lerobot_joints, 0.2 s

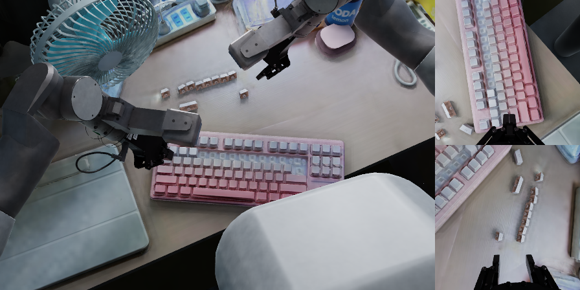R joints 52 43 -53 -81 -11 8 76, 500 -179 91, 14 37 -92, 94 23 24, 38. L joints -61 35 71 -89 -3 10 -80, 386 40 95, -19 -42 -89, -81 57 -10, 0. Camera 33 87 986, 35 -14 -93, -37 -93 0
{"right_j1.pos": 51.8, "right_j2.pos": 43.2, "right_j3.pos": -52.6, "right_j4.pos": -81.1, "right_j5.pos": -10.7, "right_j6.pos": 7.9, "right_j7.pos": 76.2, "right_grip.pos": 54, "left_j1.pos": -61.4, "left_j2.pos": 35.2, "left_j3.pos": 71.0, "left_j4.pos": -89.4, "left_j5.pos": -3.0, "left_j6.pos": 10.0, "left_j7.pos": -79.5, "left_grip.pos": 0}

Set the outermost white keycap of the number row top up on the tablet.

{"right_j1.pos": 58.4, "right_j2.pos": 41.9, "right_j3.pos": -61.7, "right_j4.pos": -78.5, "right_j5.pos": -11.6, "right_j6.pos": -4.0, "right_j7.pos": 74.9, "right_grip.pos": 53, "left_j1.pos": -72.8, "left_j2.pos": 27.4, "left_j3.pos": 84.4, "left_j4.pos": -82.7, "left_j5.pos": -3.9, "left_j6.pos": 0.1, "left_j7.pos": -79.6, "left_grip.pos": 0}
